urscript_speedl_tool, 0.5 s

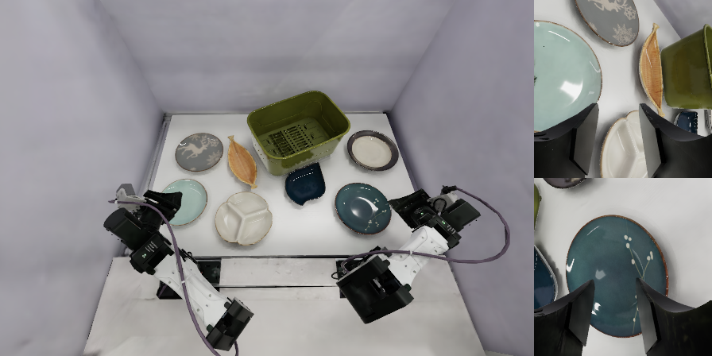R 451 724 302, 11 61 79, 69 52 -50, 43. L -302 664 303, -6 34 94, 68 -67 29, 43. Camera 854, 0 87 49, 100 0 0

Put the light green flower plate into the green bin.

speedl(in_tool([-0.007, 0.080, -0.031, -0.05, -0.02, 0.13]), a=5) # right
rq_move(139) # right
speedl(in_tool([0.004, -0.112, -0.005, 0.34, 0.01, -0.30]), a=5) # left
rq_move(140) # left
